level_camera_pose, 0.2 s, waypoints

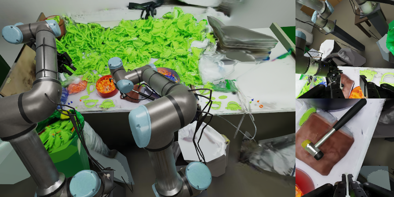R -182 933 620, 0 100 -1, 38 -1 -93, 6. L -444 706 641, 68 67 -31, -73 66 -17, 40. Camera 1037, -2 84 54, 100 2 0
R454733405500600499538499407006 L389677410568567469427566483040

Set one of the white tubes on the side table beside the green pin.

R462723403500600500518500402000 L389677410568567469427566483039
